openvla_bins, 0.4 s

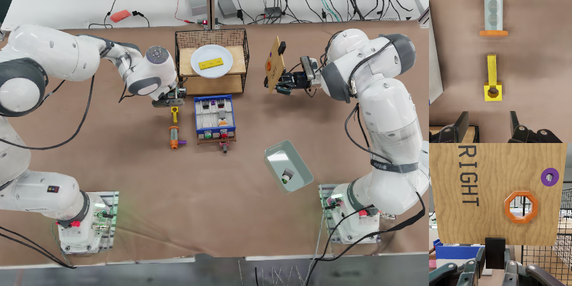R 235 -264 1118, -100 6 -2, -7 -91 40, 26. L -187 -192 1139, -1 26 97, -100 8 -3, 52. Camera 1055, -1 -40 -91

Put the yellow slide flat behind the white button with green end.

128 128 128 128 128 128 0 128 132 138 129 128 128 159
